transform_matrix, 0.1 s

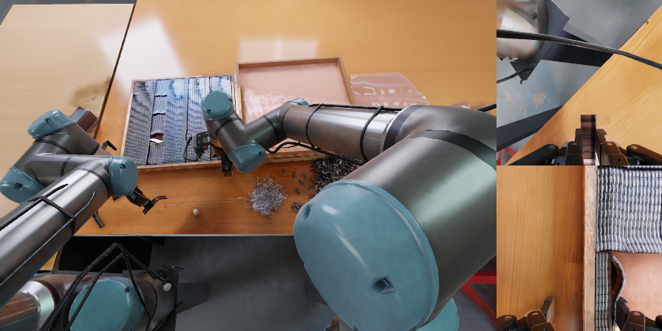R 409 97 16, 0 0 -100, 100 6 0, 67. L 255 324 84, -30 -38 -88, 61 63 -48, 18. Camera 48 24 787, 42 1 -91, -1 -100 -2
right matrix: -0.055 0.998 -0.004 0.409 0.998 0.055 -0.004 0.097 -0.004 -0.005 -1.000 0.016; gripper: 0.067
left matrix: -0.730 0.615 -0.298 0.255 0.682 0.627 -0.377 0.324 -0.045 -0.478 -0.877 0.084; gripper: 0.018

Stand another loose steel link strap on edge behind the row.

right matrix: -0.056 0.998 -0.001 0.412 0.998 0.056 -0.003 0.108 -0.003 -0.001 -1.000 0.017
left matrix: -0.833 0.421 -0.360 0.266 0.554 0.614 -0.562 0.315 -0.015 -0.668 -0.744 0.090; gripper: 0.000
